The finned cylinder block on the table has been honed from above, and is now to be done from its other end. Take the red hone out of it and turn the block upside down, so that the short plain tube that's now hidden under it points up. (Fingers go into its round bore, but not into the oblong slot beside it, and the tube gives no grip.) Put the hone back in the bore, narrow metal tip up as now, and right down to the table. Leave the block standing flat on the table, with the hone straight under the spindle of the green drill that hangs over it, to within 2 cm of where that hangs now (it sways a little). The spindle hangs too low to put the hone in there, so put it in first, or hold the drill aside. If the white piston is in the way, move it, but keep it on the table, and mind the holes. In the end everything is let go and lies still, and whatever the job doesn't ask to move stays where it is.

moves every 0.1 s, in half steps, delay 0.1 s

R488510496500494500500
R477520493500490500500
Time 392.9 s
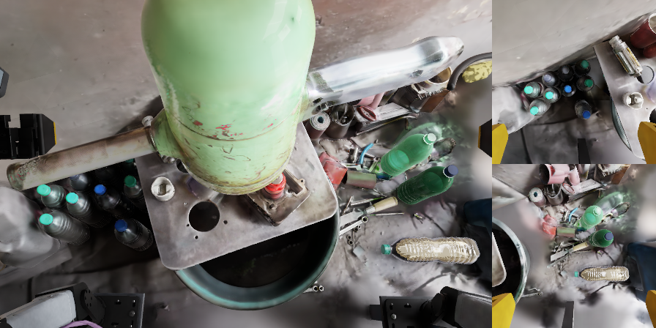C571 R609633306501589546600499500093 L407632308501588547600499499093

R455536488502482501500
R435540482506474501500
R430532482511472501500
R430528487513470500492
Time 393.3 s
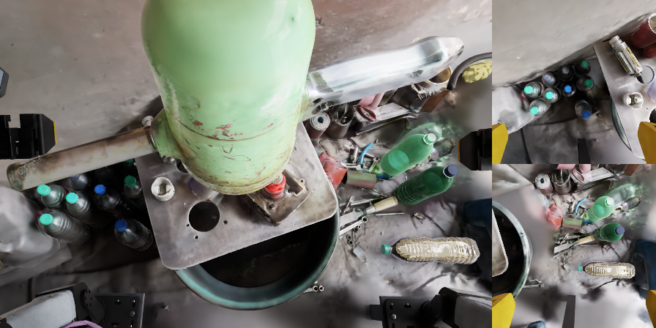C571 R603642304496591542600501508093 L407632308501588547600499499093

R428530492514470503492
R422536494513468502495
R443520498512478504500
R442516499512478504500
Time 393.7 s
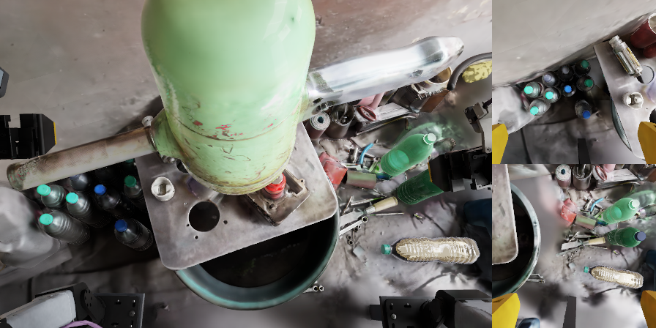C571 R593649301490590542598500522085 L407632308501588547600499499093

R436518498513478505500
R420530490511474505500
R443518493511482505500
R445514499511486505495
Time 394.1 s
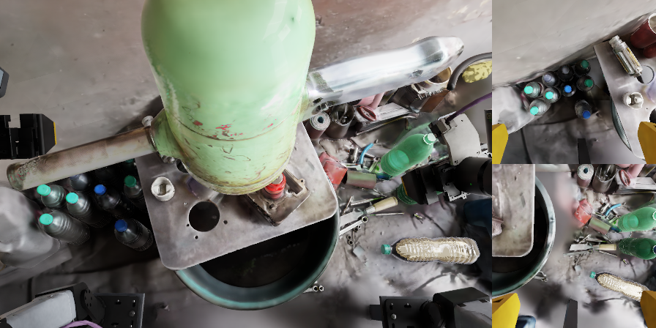C571 R582654299483590541593500537085 L407632308501588547600499499093

R437514499512484504495
R420524495511478505500
R445516499509486505500
R447514502511488505500
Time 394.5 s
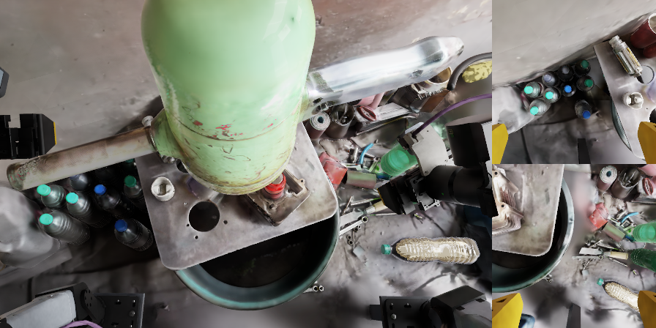C571 R570660297476589539587502550081 L407632308501588547600499499093

R438516502511486505500
R419526496509478505500
R441518501507486504500
R440520507505488503495
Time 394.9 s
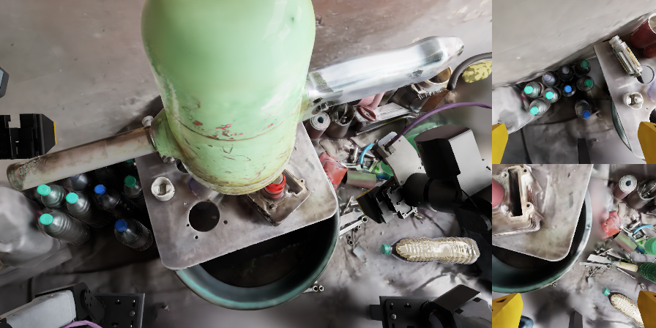C571 R560664295471588538580501559081 L407632308501588547600499499093

R434524506505488503495
R417532500505480503500
R438524502505486503500
R438520506505488503495
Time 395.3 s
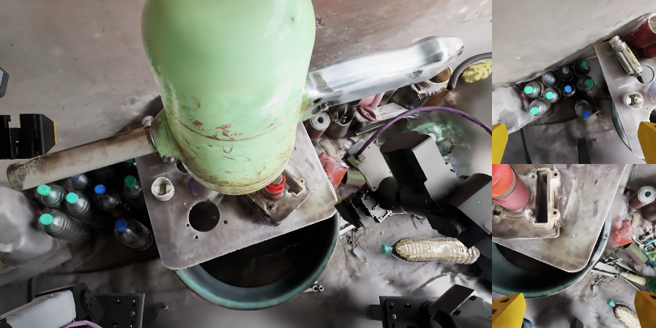C571 R550668294466588535574501568077 L407632308501588547600499499093

R434518506507488504495
R425522502505484503500
R433516504504486505500
R444510507504490505500
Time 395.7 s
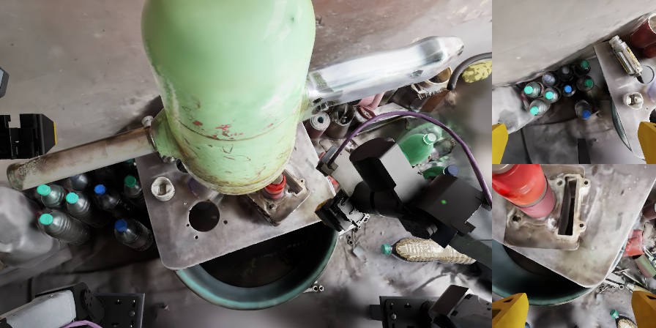C571 R540672293464587532567501574072 L407632308501588547600499499093

R451504508506492505500
R452498507506492505500
R455494508506494505500
R461490511506496505500
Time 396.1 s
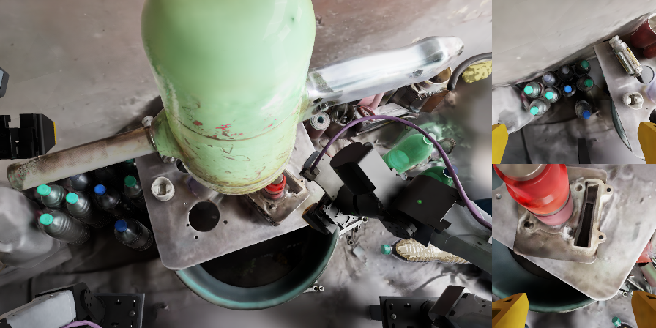C571 R535675292462588529563501578072 L407632308501588547600499499093

R464486513507496508500
R465484511507496508500
R469484511507496508500
R469486509506496505500
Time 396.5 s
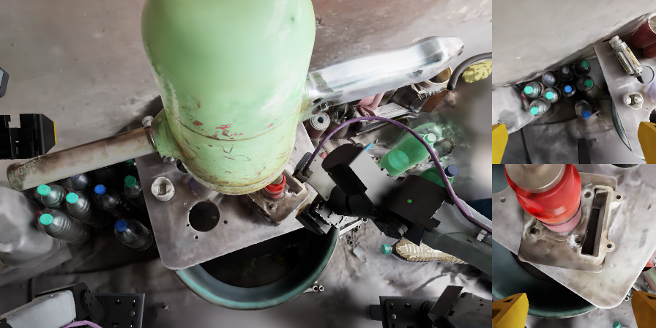C571 R532676293461587529561501579072 L407632308501588547600499499093

R469486509506496505500
R470486510506496505500
R475484510506498505500
R479484510506498505500
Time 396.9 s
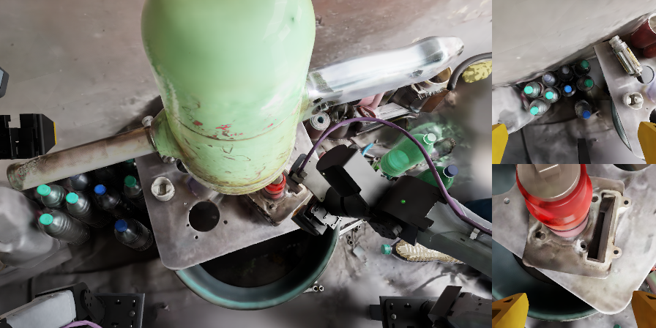C571 R530677292461587528560501580072 L407632308501588547600499499093

R481482511506498505500
R481482511504500505500
R484482510504500505500
R485486508504500505500
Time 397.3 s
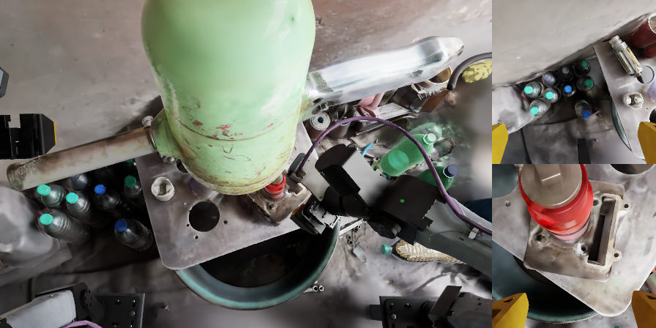C571 R529676293460587529559501580072 L407632308501588547600499499093

R494494504
hold
hold
hold
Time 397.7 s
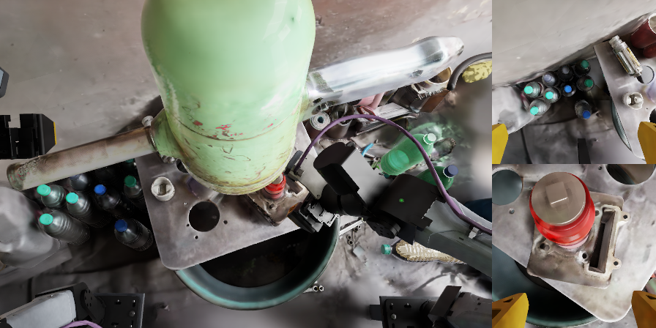C571 R527675294458586530559500581072 L407632308501588547600499499093

hold
R494504504498498499500
R485506508
R467512517496492495500
R451516522496488494500
R442520526495486493500
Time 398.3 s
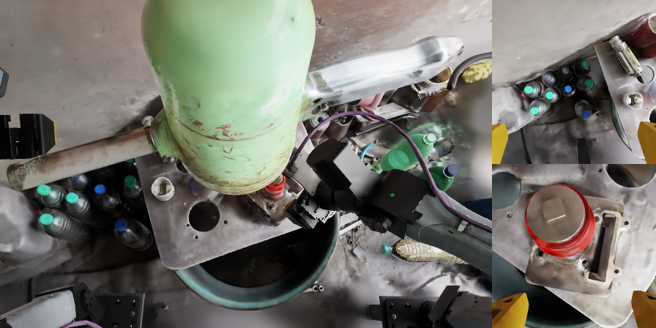C571 R525676295459586530559500581072 L407632308501588547600499499093

R443524523493484492500
R455522517495486493500
R465520511495488493500
R480518499494490495500
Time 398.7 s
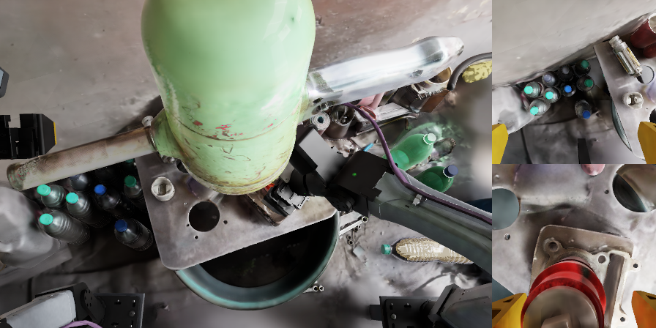C571 R515678302460588528556500583072 L407632308501588547600499499093

R488516496496490495500
R498514490496492495500
R501510489496492495500
R501508489496492495460
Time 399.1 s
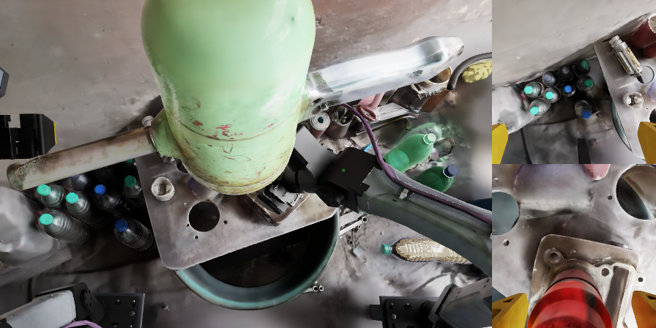C571 R512680303461588527555499583072 L407632308501588547600499499093

R501508489496492495460
R503508490496494495472
R505510494496494495481
R505510494496496495481
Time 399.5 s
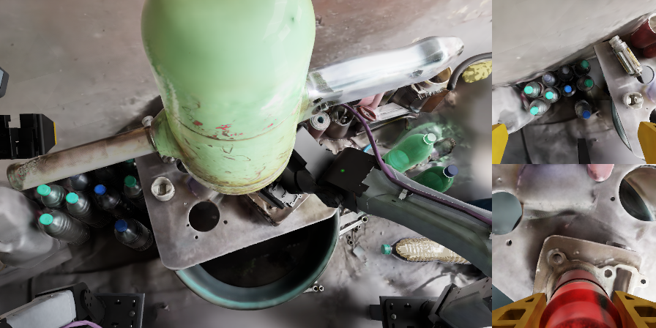C571 R512680303460588526554499584045 L407632308501588547600499499093

R505508494496496495481
R505508494
R505506494
R504496497497500501490
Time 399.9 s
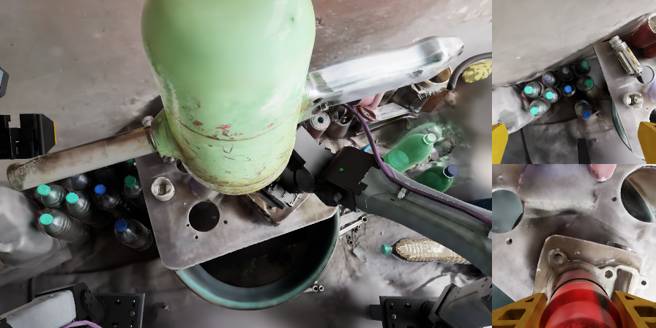C571 R512680303461588525552499585045 L407632308501588547600499499093

R501488498
R500470500499500502490
R498454499
R498432499
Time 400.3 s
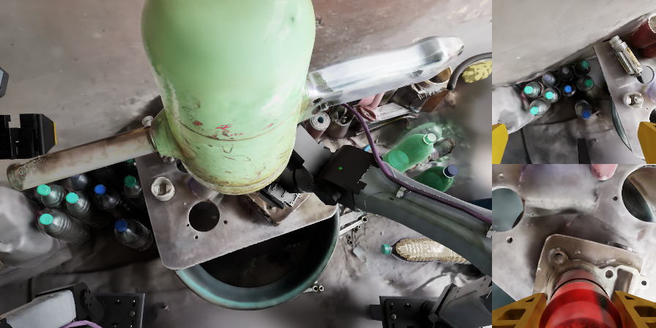C571 R511680303461589524552499586045 L407632308501588547600499499093

R499412502504502506490
R499392502504502509490
R499384502506502510490
R498388504506502510490
